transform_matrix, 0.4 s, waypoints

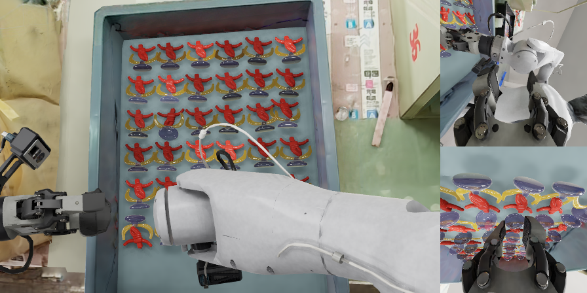R 378 115 59, 13 11 -99, -16 98 9, 30. L 354 218 289, 14 -97 -19, 14 -17 98, 46. Camera 290 -6 897, 23 10 -97, 1 -99 -11
right matrix: -0.979 -0.159 0.129 0.378 -0.145 0.983 0.114 0.115 -0.145 0.093 -0.985 0.059; gripper: 0.030
left matrix: 0.981 0.138 0.137 0.354 0.160 -0.173 -0.972 0.218 -0.110 0.975 -0.192 0.289; gripper: 0.046

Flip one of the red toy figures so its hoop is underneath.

right matrix: -0.979 -0.157 0.130 0.377 -0.142 0.983 0.115 0.115 -0.146 0.094 -0.985 0.055; gripper: 0.041
left matrix: 0.981 0.138 0.137 0.355 0.161 -0.174 -0.972 0.218 -0.110 0.975 -0.193 0.289
